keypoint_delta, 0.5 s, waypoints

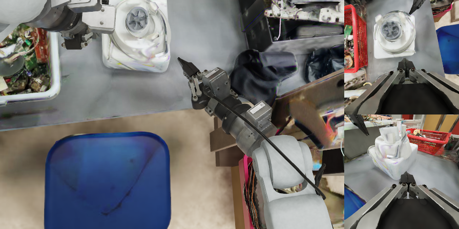R 172 803 278, -51 44 74, 81 -4 58, 0. L -6 741 299, 32 93 18, 4 18 -98, 0. Camera 849, 18 96 20, 98 -19 0

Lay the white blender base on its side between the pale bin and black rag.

R497509524494497496494499496 L502543515496503490496505490
